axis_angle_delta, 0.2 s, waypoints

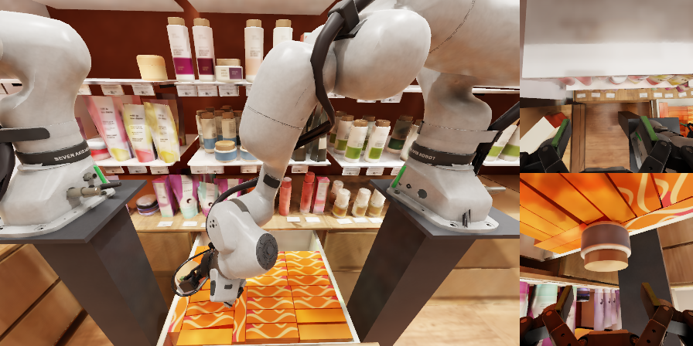R -44 189 308, 37 64 -67, -86 50 0, 91. L 137 683 956, 49 -1 -87, 1 -100 2, 91. Camera -427 -3 851, 89 -3 -46, -2 -100 1

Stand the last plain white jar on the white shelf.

right position: 0.3 0.7 -1.3; rotation: -0.38 -0.51 0.77 0.2; gripper: 9.0
left gripper: 9.1
